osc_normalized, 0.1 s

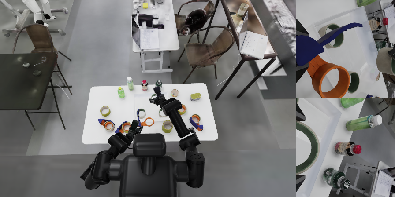R 624 -34 207, 66 32 -68, 47 -88 5, 86. L 389 101 137, 73 -27 -62, -39 -92 -6, 43. Camera -100 -17 1474, 49 3 -87, 3 -100 -2

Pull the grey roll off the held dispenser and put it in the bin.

[0.028, 0.000, -0.083, 0.016, 0.012, -0.085, 0.15, 0.000, 0.000, 0.000, 0.000, 0.000, 0.000, 1.00]
